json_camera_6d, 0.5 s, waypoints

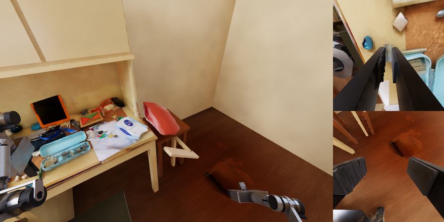R 397 462 762, -1 42 91, 100 0 1, 72. L -617 284 624, 0 82 57, -37 -53 76, 11. Base. Camera 627, 0 -82 -57
{"right": {"position": [0.397, 0.462, 0.762], "rotation": [-0.001, -0.907, 0.422, 1.000, 0.003, 0.007], "gripper": 0.072}, "left": {"position": [-0.617, 0.284, 0.624], "rotation": [-0.928, 0.212, -0.308, -0.373, -0.528, 0.763], "gripper": 0.011}, "base": [0.000, 0.000, 0.000]}

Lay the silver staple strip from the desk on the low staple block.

{"right": {"position": [0.397, 0.462, 0.762], "rotation": [0.001, -0.906, 0.422, 1.000, 0.004, 0.007], "gripper": 0.072}, "left": {"position": [-0.603, 0.251, 0.636], "rotation": [-0.979, -0.111, 0.168, 0.201, -0.554, 0.808], "gripper": 0.008}, "base": [0.000, 0.000, 0.001]}
